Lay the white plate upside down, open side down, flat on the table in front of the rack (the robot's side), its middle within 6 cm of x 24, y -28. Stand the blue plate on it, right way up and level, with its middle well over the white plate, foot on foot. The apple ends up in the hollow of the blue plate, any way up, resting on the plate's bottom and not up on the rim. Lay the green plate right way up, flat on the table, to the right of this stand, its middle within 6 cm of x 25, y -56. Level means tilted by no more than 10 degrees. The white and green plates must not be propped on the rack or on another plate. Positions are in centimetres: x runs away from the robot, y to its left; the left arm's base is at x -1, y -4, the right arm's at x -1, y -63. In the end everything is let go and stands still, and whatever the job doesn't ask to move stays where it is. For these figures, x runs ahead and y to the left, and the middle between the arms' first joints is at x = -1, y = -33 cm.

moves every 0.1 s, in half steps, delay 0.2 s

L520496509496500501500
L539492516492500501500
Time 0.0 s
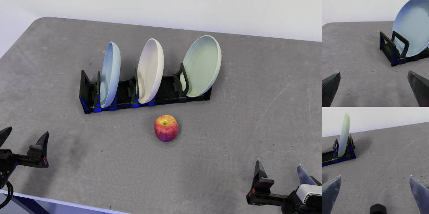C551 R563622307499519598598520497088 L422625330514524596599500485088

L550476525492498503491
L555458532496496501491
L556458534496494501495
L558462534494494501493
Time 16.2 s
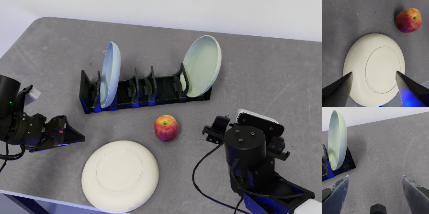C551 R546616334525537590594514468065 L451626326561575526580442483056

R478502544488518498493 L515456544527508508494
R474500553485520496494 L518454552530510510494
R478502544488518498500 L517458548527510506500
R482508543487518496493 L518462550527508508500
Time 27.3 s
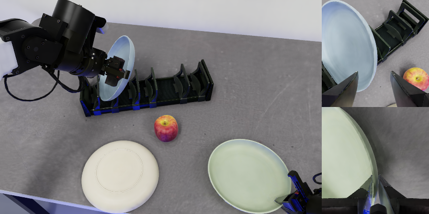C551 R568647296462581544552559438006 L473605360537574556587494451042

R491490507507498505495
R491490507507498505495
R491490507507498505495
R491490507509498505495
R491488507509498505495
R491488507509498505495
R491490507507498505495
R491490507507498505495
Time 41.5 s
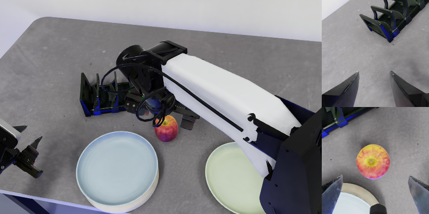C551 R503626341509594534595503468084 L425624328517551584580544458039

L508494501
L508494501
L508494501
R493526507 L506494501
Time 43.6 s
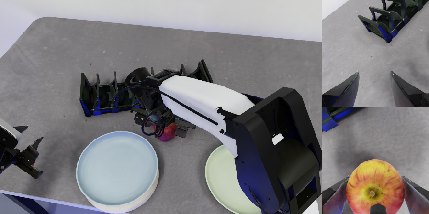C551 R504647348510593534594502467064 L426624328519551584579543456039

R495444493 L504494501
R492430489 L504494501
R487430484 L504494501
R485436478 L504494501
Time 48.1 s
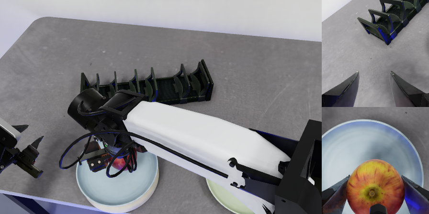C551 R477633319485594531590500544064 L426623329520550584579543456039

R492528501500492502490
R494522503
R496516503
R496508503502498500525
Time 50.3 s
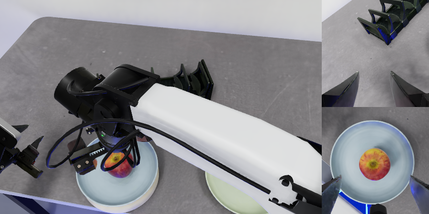C551 R478614312481594529586501552087 L426623329520550584579543456039

hold
hold
hold
hold
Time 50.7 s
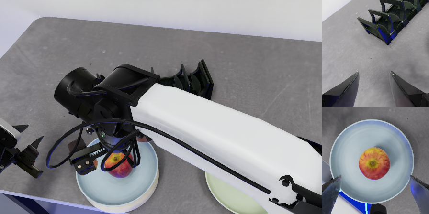C551 R478614312481594529586501552087 L426623329520550584579543456039

hold
hold
hold
hold
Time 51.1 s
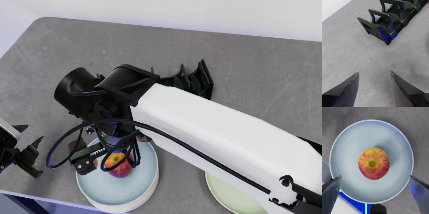C551 R478614312481594530586501551087 L426623329520550584579543456039

hold
hold
hold
hold
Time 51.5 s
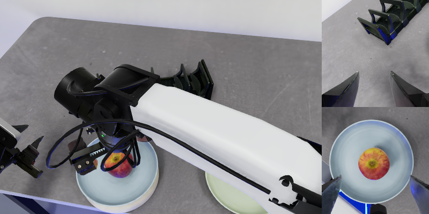C551 R478614312481594530586501551087 L426623329520550584579543456039

done
